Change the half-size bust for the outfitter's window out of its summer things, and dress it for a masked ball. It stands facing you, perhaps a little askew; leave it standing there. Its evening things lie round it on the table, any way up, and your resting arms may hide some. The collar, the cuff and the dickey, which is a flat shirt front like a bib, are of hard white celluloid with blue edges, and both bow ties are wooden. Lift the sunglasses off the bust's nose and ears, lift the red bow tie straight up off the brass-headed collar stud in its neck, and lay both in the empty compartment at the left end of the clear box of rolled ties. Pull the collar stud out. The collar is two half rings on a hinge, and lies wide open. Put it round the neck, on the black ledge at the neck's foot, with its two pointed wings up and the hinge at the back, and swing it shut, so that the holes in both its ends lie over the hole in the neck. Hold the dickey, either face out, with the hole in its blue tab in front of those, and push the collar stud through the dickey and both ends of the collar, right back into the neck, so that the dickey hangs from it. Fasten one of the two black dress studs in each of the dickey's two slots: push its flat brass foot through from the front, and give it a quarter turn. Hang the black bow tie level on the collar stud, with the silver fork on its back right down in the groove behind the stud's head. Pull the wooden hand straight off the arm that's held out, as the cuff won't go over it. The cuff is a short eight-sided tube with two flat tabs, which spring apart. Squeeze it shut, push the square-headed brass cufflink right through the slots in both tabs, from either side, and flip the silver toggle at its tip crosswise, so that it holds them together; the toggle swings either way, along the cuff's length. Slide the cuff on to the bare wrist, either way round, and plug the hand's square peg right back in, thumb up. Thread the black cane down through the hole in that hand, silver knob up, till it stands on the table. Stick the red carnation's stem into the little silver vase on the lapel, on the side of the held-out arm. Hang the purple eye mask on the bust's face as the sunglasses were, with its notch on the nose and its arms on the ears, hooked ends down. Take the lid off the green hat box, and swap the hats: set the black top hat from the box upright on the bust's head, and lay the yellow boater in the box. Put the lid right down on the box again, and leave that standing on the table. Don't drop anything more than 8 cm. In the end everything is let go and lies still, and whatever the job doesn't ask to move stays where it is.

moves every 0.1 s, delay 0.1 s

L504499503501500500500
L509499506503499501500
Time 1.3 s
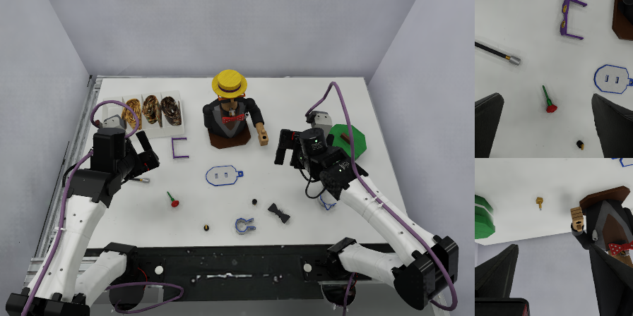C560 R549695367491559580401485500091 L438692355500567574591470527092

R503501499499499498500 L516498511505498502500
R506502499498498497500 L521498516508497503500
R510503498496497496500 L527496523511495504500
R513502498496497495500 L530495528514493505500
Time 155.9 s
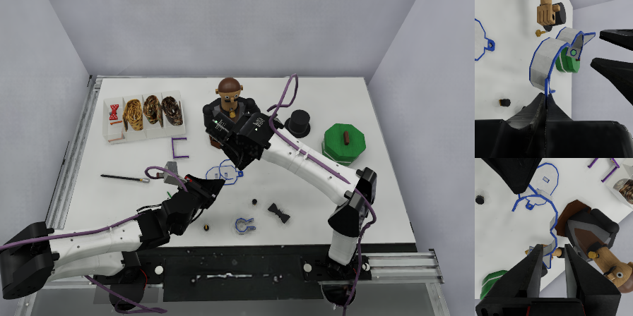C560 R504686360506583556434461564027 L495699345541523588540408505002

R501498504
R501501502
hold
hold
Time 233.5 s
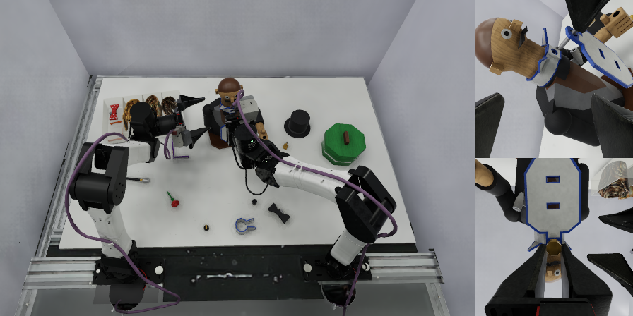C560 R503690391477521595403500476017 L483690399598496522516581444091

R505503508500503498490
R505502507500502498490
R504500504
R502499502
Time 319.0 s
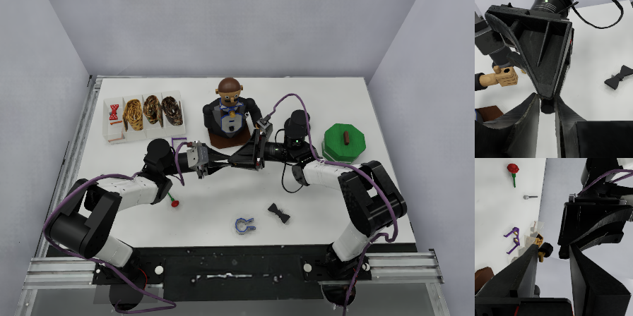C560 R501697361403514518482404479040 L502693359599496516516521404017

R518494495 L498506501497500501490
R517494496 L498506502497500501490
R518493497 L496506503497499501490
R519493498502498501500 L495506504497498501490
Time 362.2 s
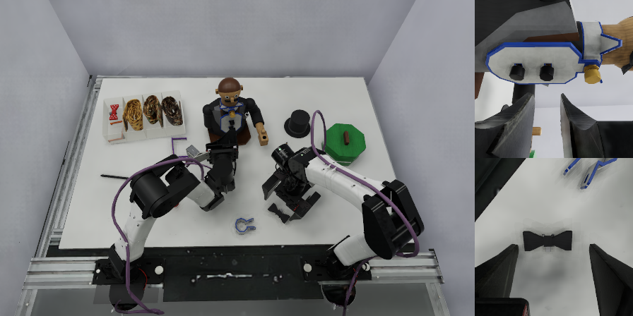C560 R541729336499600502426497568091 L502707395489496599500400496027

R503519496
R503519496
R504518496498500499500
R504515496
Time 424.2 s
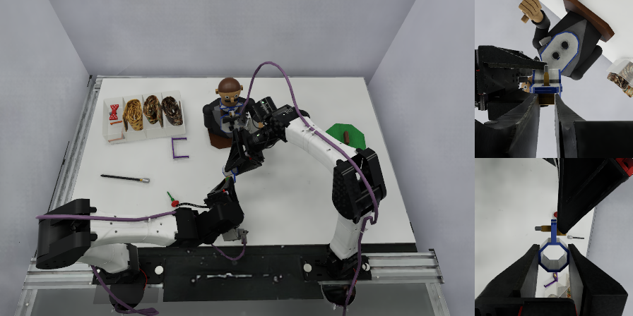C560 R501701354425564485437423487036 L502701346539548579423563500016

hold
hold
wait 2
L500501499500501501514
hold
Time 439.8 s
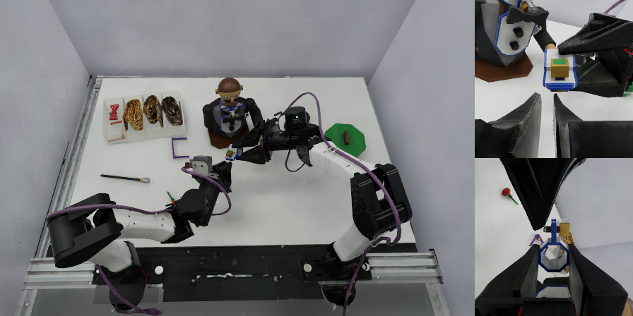C560 R505692366407535515473412539036 L499694358529494595587460471013

L501503498
L502506495
L501507490
L500508486
L499508487
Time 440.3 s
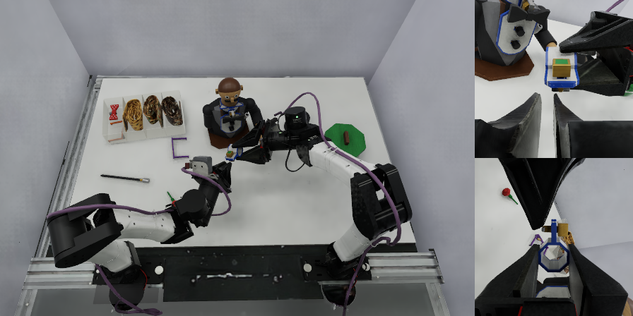C560 R505692366407535515473412539036 L499695358529494595587460471013

L499505488
L498502489
L498502488
L497502488
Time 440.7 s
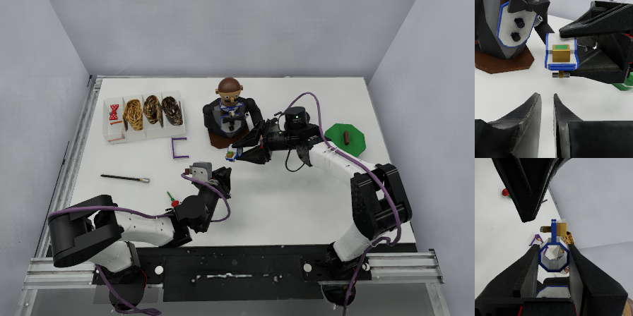C560 R505692366407535515473412539036 L499697355530495595587460471013

L497501489
L496499490
L497497492
L498497494
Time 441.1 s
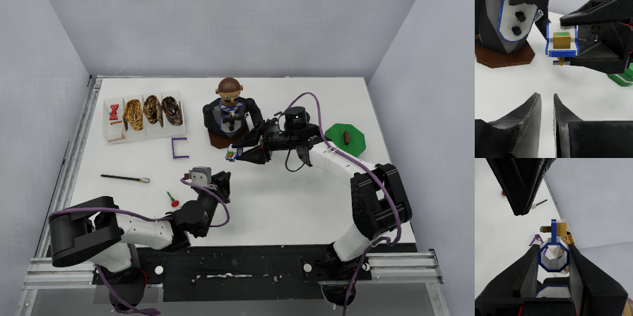C560 R505692366407535515473412539036 L498698352530496595587461471013

L499497496
L499498496
L500499496
L500499496
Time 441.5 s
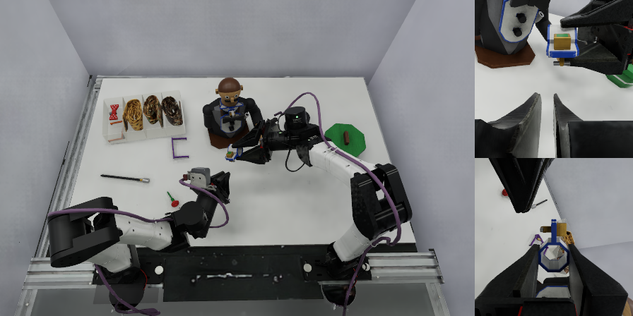C560 R505692366407535515473412539036 L498698352529495596587460472013

L500499497
hold
hold
hold
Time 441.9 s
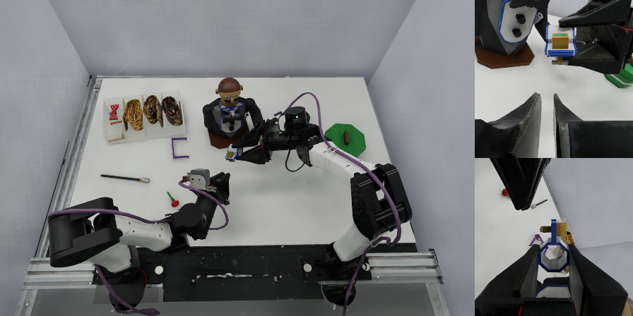C560 R505692366407535515473412539036 L498697351529494596587460471013

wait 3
R503501499501499498490
R507503497502499496490 L501501500
R513505495503498493490
R520504495505497491490
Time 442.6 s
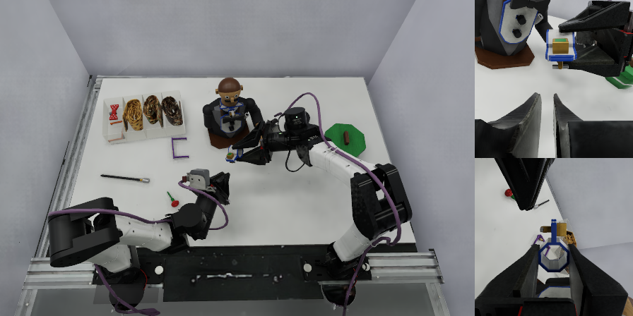C560 R505693365408537514471413539036 L497697351529494596587460471013

R531501495509496487490
R539497493513495483490 L501502500
R546497491516493480490 L503504503498500502500
R550499489517493477490 L506506507498498503500
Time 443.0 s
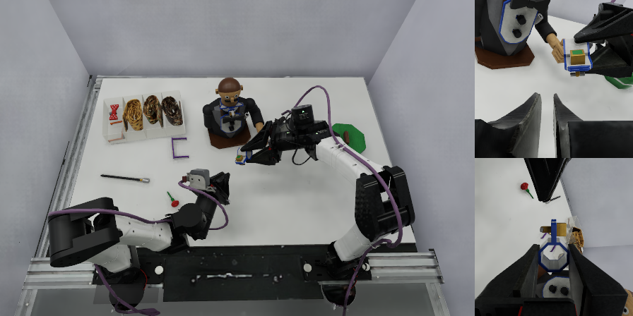C560 R513694365412545514461414533036 L497697351529494596587460471013

R541505489513494480490 L506506507498498503500
R541508489513494479490 L512507513497496505500
R541509490513494478490 L516507517496494506500
R543506493515495478490 L523510526494490508505
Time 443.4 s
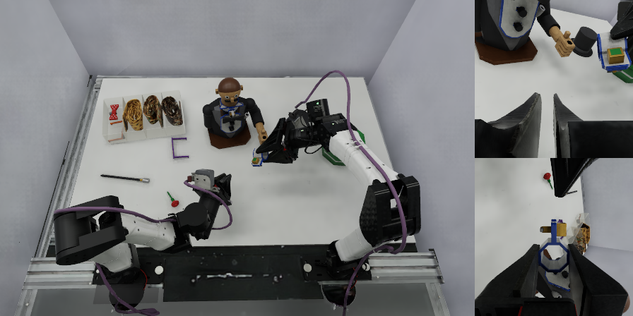C560 R525693363419557516446418519036 L500700352528497596589464473013

R544503494515495478490 L525515533493487510505
R540503493513495480490 L522518534492485511500
R540503494513495480490 L521519535492484512516
R541504494513495480490 L520519535492484513516
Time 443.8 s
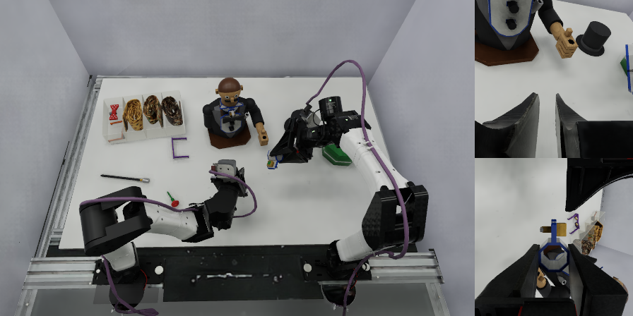C560 R535694363429567521433426507036 L509704360520505598594472482019

R539504494512496481490 L517517532493484512511
R541502495513496480490 L516519533492484512517
R542501496513495479490 L515519533492483513516
R539501496512496480490 L512516530493484511512
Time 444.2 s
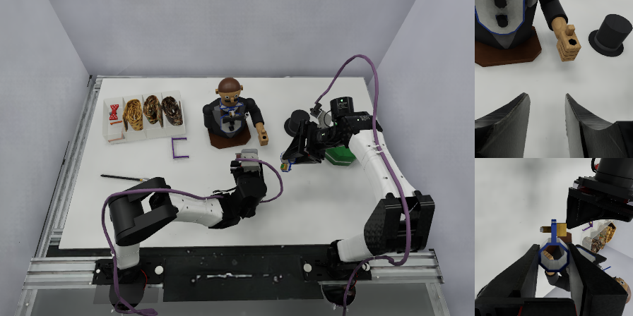C560 R545695362438574527423436497036 L518708368507513599598482495042

R539501497511496480490 L512516531494484511500
R538502496511496481490 L511517531494483512500
R538502496510496481490 L513514533494483512500
R544502496512496478490 L511512531495484511500
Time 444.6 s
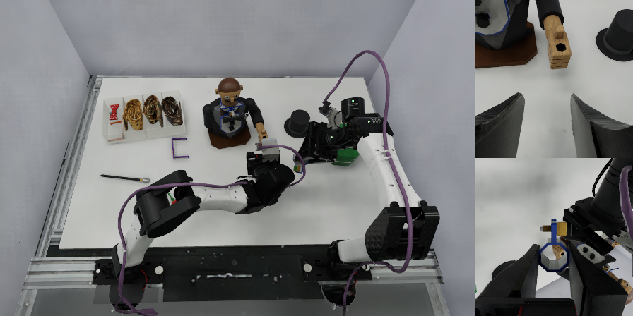C560 R555695361448579534415449488036 L528712377495518598599490507048

R550503495513495476490 L505511527495485510500
R541504494510496480490 L496507517497488509500
R543507493509496479490 L490504511499491506500
R540511491507496479490 L484501506500493505500
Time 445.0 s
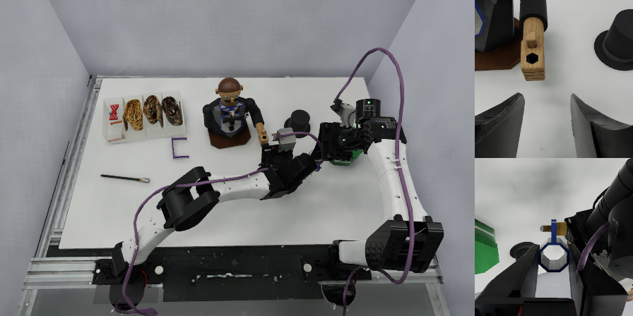C560 R566693362460580544408466479036 L535716384485522596599497516048

R540512492506497480490 L486496506502493502500
R538509493507497481490 L488495507502494501500
R534507496507497483490 L489494507502494500500
R530507497506498484490 L490494507502494500500
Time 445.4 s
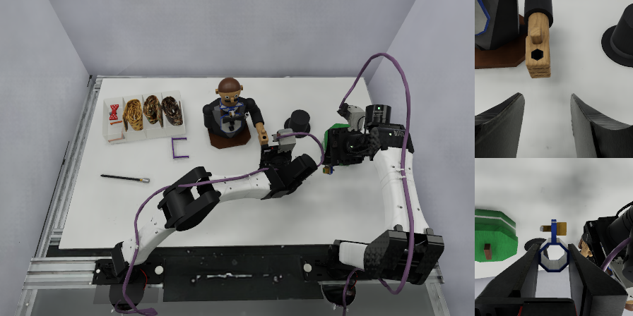C560 R574694360469582548405479475036 L534717384484523596599500517048

R527507499505498486490 L490494507503494500500
R522506500504499488490 L491493508503494500500
R520506500503500490490 L492493507503495499500
R519506499503500490490 L495496505502496500500
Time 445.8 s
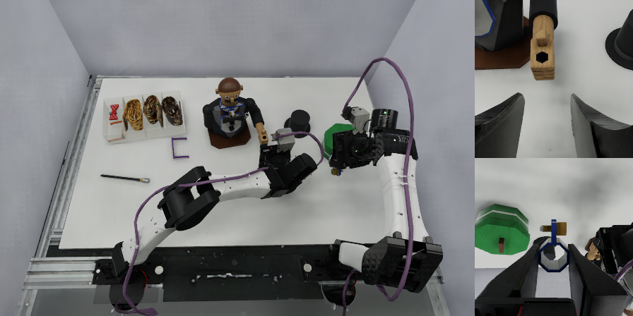C560 R580695359476582552405490472036 L532716385481522596598500519048

R519506498503500491490 L497499502
R520505498503501491490
R517505498502501492490 L501502499
R514505499501501493490 L501502499
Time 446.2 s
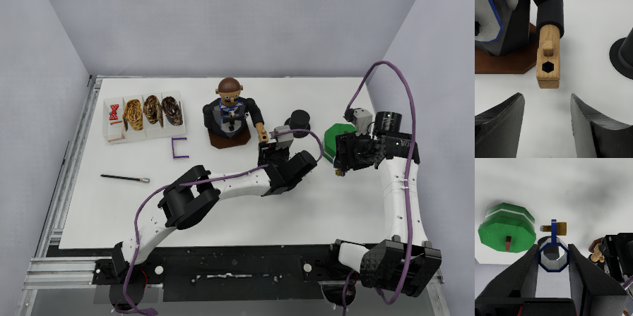C560 R583695359479581554404495471036 L531715386478521595597500523048

R510505500500501494490 L501501499
R509505500500501494490
R509505500500501495490
R509505500500501495490
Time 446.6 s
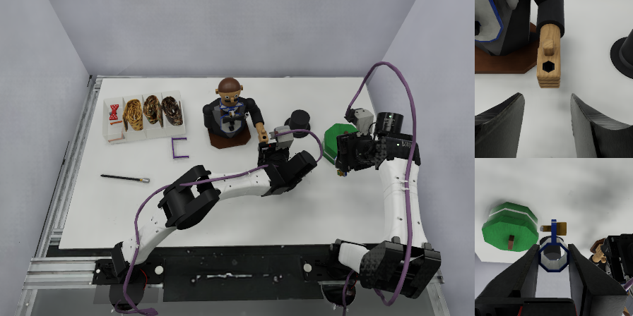C560 R584695359480581555404497471036 L531715386478521595597500523048

R507504500500501496490
R506502500500501497490
R504501500
hold
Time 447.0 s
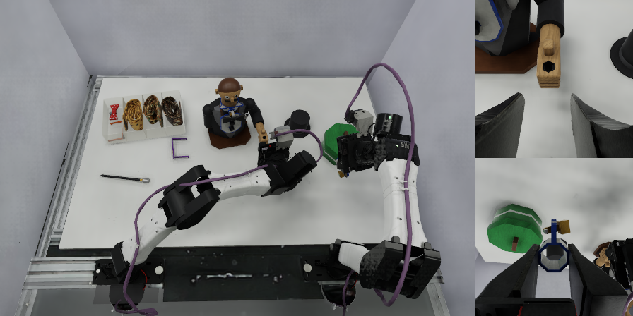C560 R586696358483582555404500471036 L531715386478521595597500523048

hold
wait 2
L501501503
L501502507
L500503512
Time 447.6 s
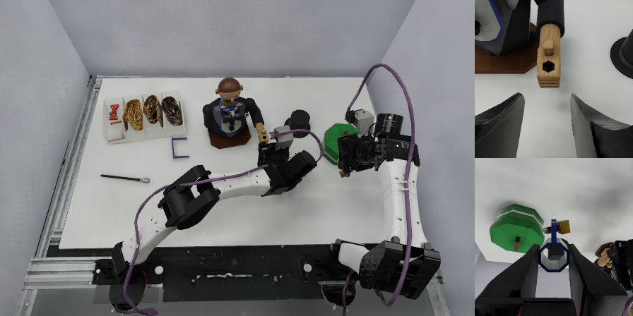C560 R586696359484582555404501472036 L531715386478521595597500523048

L499504518
L499504518
L499503519
L501502518
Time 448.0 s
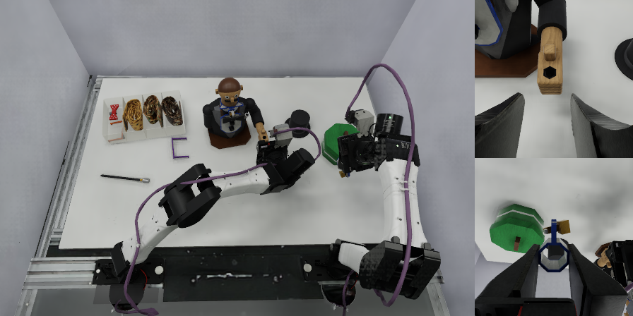C560 R586696359484582555404501472036 L530716389477520595597502523048

L503501516501502497500
L503501516500502497500
L502500515500502497500
L501501515
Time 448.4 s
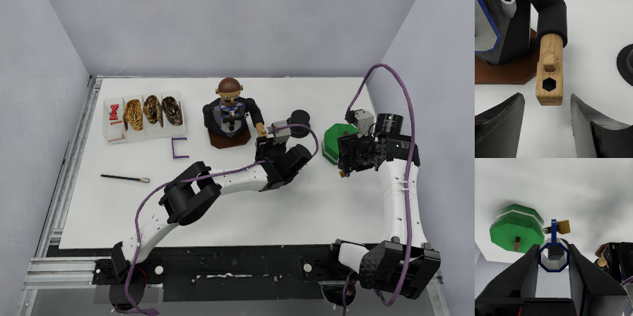C560 R586696359484582555404501472036 L529717392477520595597501523048

L501501515
L502501512
L503501509
L504500506
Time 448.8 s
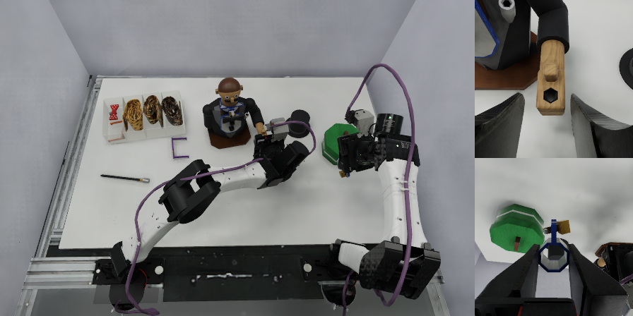C560 R586696359484582555404501472036 L528718395477521595597501523048

L504500505
L504500505
L504500505
L503500505
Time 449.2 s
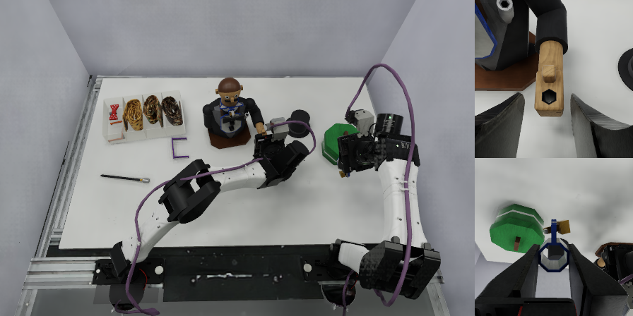C560 R586696359484582555404501472036 L529718395478521595597501523048

L502500504500500499495
L501499503500500499495
L501498501500500500495
L500499500500500500495
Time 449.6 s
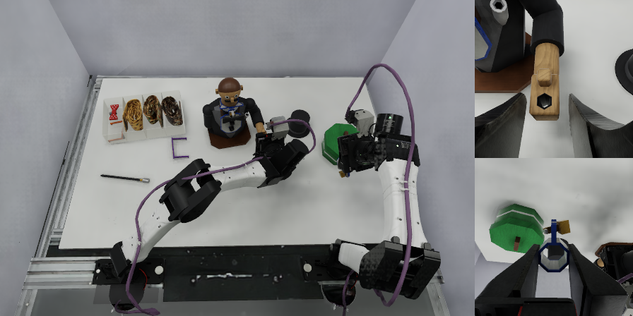C560 R586696359484582555404501472036 L529718396478521595597500522044

L500499499500500500495
L500499499500500500495
L499499499500500501495
L499499499500500500495
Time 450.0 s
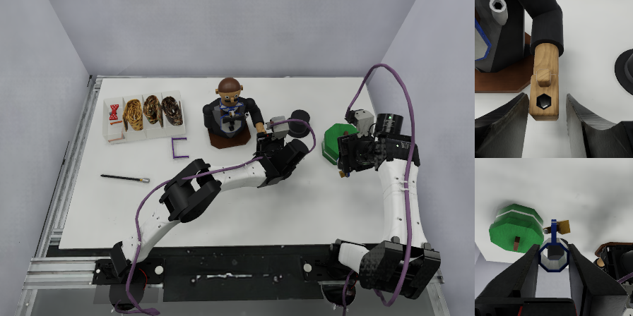C560 R586696359484582555404501471036 L529718396479521595598500522038

L499499499500500500495
L500499499500500500495
L499499499500500500495
L500499499500500500495
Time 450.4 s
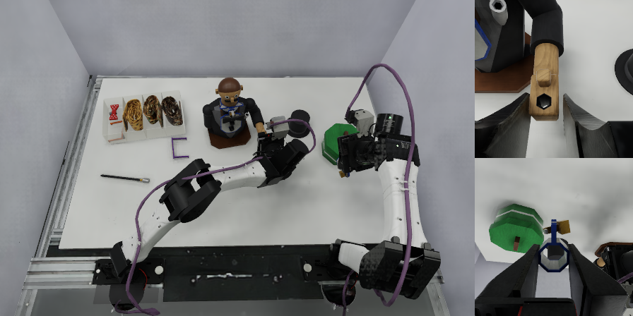C560 R586696359484582555404501471036 L529718396479521595598500522032

L500500499500500500495
L499499499500500500495
L499500499500500500495
L499500499500500500495
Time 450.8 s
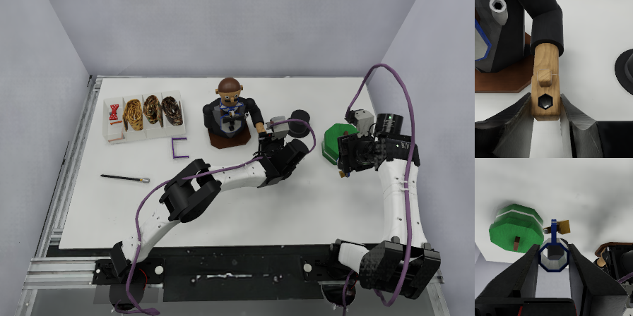C560 R586696359484582555404501471036 L529718396479521595598500522027

L499500499500500500495
L499500499500500500495
L499500500500500500509
L499500500
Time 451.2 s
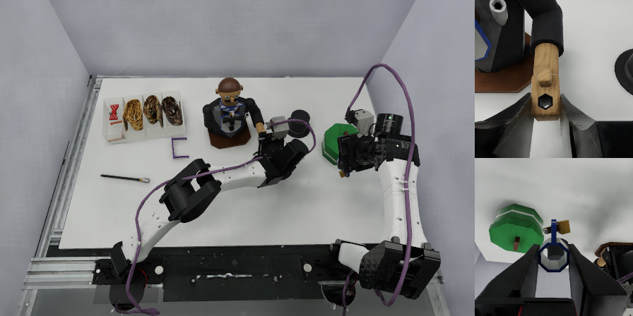C560 R586696359484582555404501471036 L529718396479521595598500522026

hold
hold
L500500498
L500500496498501500500
L501500493497502500500
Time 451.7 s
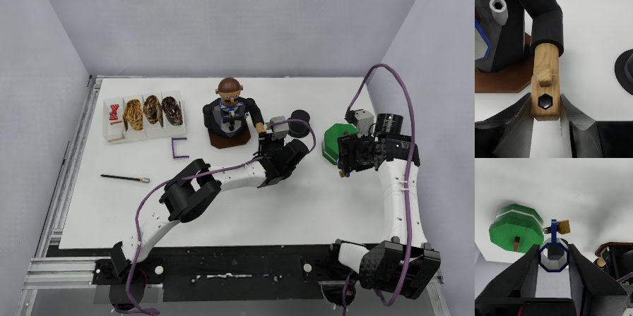C560 R586696359484582555404501471036 L529718396479521595598499522027

L501500491495503500500
L502500490494504500500
L503499489494504500500
L503498491495503500500
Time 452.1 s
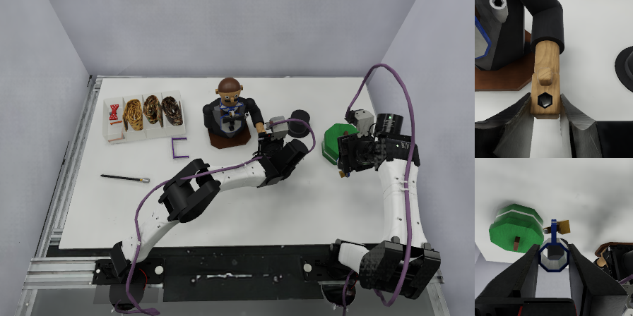C560 R586696359484582555404501471036 L529718396480523595598499521026

L502498493496503500500
L502498494497502500500
L502498494
L502497495
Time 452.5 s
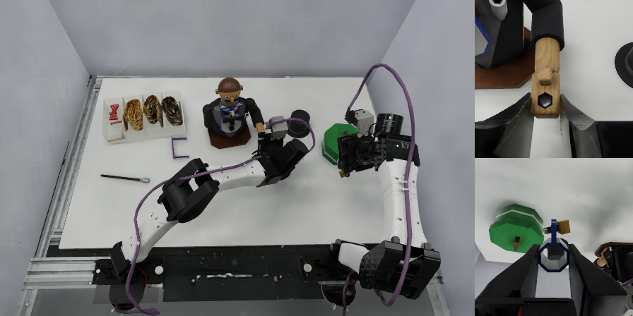C560 R586696359484582555404501471036 L529718395480525595598500520026

L502498495
L502498495
L502498496
L501498497
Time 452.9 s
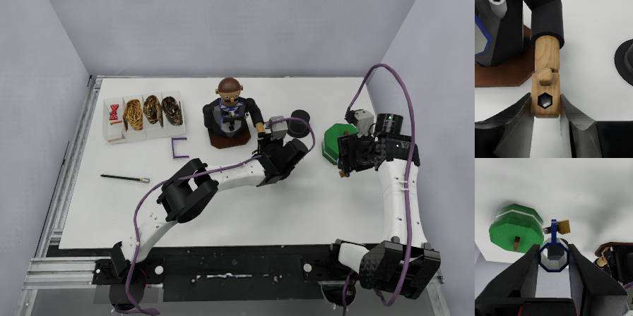C560 R586696359484582555404501471036 L529718394481527595598500519026

L501497499
L501497500
L501497500
L501497500
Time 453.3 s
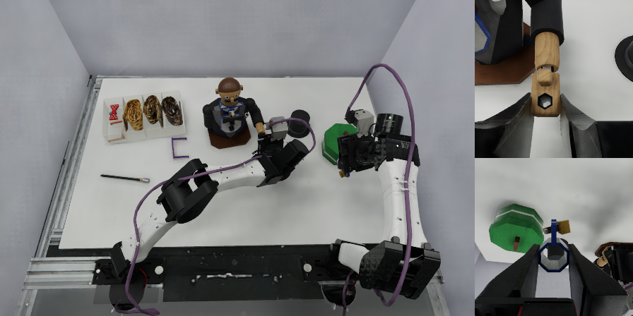C560 R586696359484582555404501471036 L529719394482528594598501519026

L501497501
L501496501
L501497501
L501496501
L501496501
L501497500
L500498499500500500500
L501498498499499500500
L501498497
L501499497498499499500
hold
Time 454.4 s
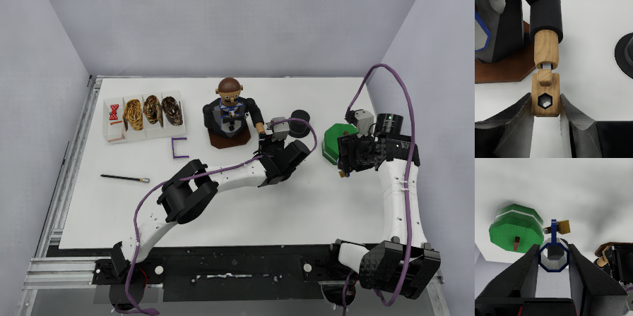C560 R586696358484582555404501471036 L530718393482529594598502518026

L500501500499498498500
L500501500499499497500
L500501500498499497500
L500502500498499498500
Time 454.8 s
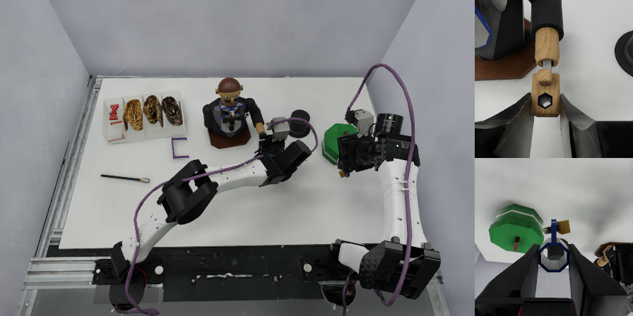C560 R586697358484582555404501471036 L530718392481530594598502519026

L501502499498499498500
L501502499498499498500
L501503499498499498500
L501503500498499498500
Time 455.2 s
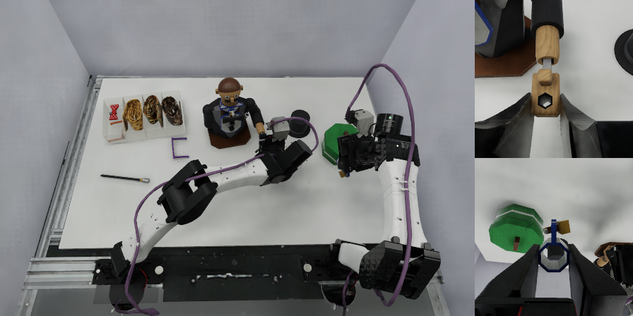C560 R586697358484582555404501471036 L530718391481531593598501519026

L501503501
L501504502
L501504502
L501504503
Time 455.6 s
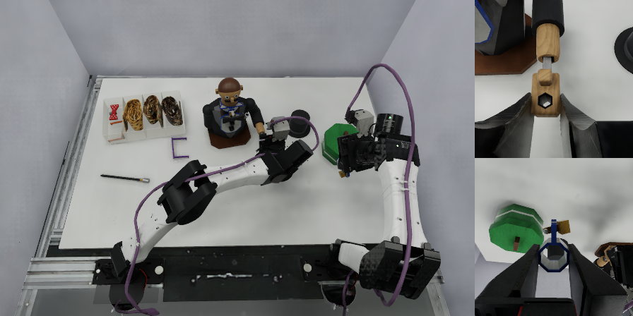C560 R586697358484582555404501471036 L530717390481533593598501520026

L501504503
L501505502
L500505502
L500505502
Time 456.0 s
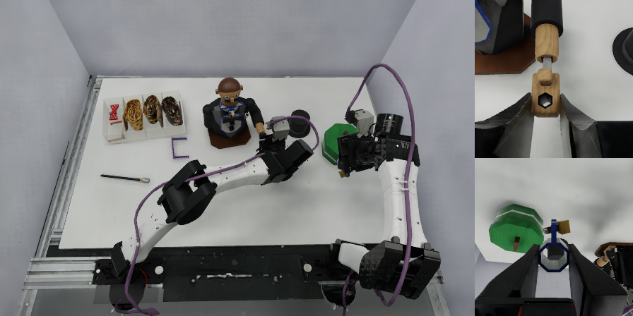C560 R586697358484582555404501471036 L530717390481533592598500520026

L500505502
L501504501
L501504501
L501504501
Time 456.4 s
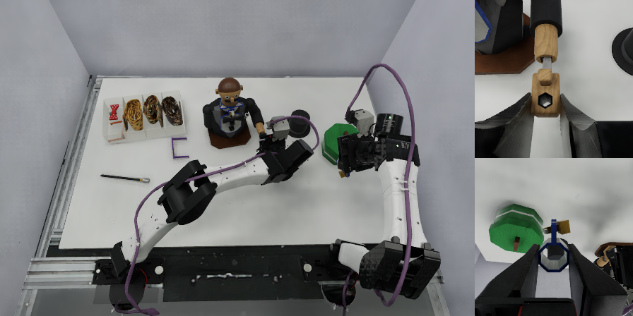C560 R586697358484582555404501471036 L530717390481533592598500520026

L500504501
L501503497501499500490
L502502494
L501500493
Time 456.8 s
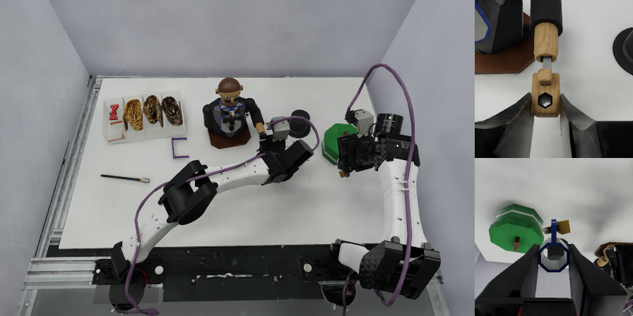C560 R586697358484582555404501471036 L530718390481533592598500520026

L500499491502499500490
L501499489
L501499486503499502490
L500499487502499502490
